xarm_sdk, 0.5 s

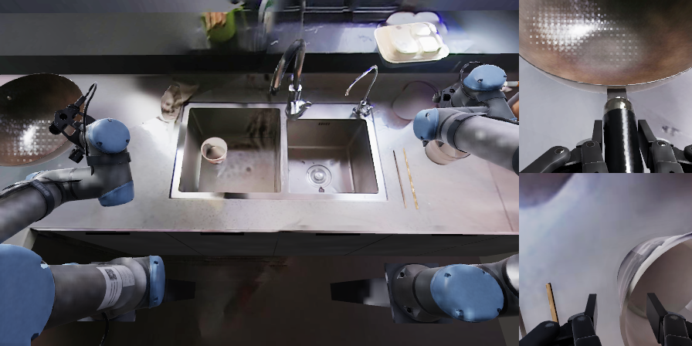R 475 -589 265, -2 -14 -99, -9 -99 14, 45. L 406 537 392, 33 68 -65, 90 -43 0, 33. Camera 1 3 1085, 40 1 -92, 0 -100 -1
right.set_servo_cartesian([474.6, -589.3, 265.3, 172.0, 0.3, -5.4])
right.set_gripper_position(433)
left.set_servo_cartesian([406.0, 536.8, 391.7, 179.8, -49.3, 64.6])
left.set_gripper_position(318)

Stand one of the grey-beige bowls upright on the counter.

right.set_servo_cartesian([475.0, -585.8, 288.6, 171.9, 0.3, -5.4])
right.set_gripper_position(435)
left.set_servo_cartesian([405.9, 536.8, 391.7, 179.8, -49.3, 64.6])
left.set_gripper_position(3)
